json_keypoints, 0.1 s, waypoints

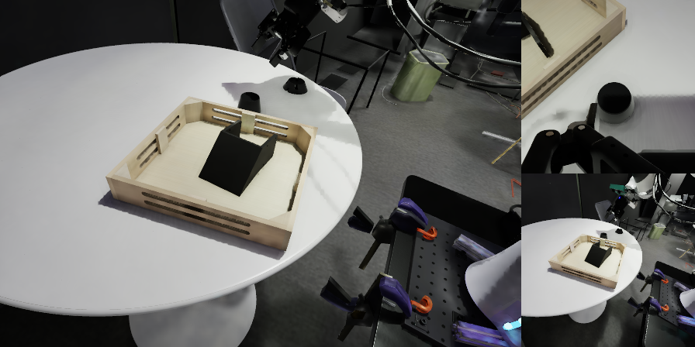R 636 -189 117, 37 54 -76, 82 -57 -1, 88. Camera 352 425 375, 27 -68 -68, -88 -46 10
{"arm": {"points": [592.0, -254.5, 208.0, 591.5, -158.7, 117.8, 680.2, -219.9, 116.7]}}

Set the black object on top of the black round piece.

{"arm": {"points": [603.5, -256.3, 252.9, 586.3, -187.2, 142.3, 669.0, -256.2, 138.8]}}
